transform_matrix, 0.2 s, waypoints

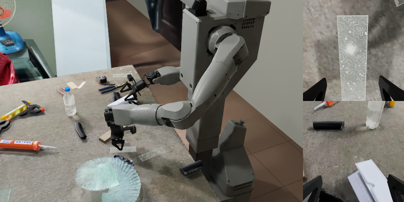R 437 -247 125, 91 1 -41, 1 -100 2, 89. L 558 97 41, -16 5 -99, 28 96 0, 71. Camera 874 1507 1312, -27 -78 -56, -94 33 0
right matrix: 0.413 0.014 0.911 0.437 0.021 -1.000 0.005 -0.247 0.911 0.017 -0.413 0.125; gripper: 0.089
left matrix: -0.948 0.278 -0.158 0.558 0.274 0.961 0.045 0.097 0.164 0.000 -0.986 0.041; gripper: 0.071

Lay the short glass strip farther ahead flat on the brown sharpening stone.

right matrix: 0.413 0.014 0.911 0.438 0.021 -1.000 0.005 -0.246 0.911 0.017 -0.413 0.127
left matrix: -0.947 0.276 -0.164 0.552 0.272 0.961 0.048 0.099 0.171 0.001 -0.985 0.028; gripper: 0.072
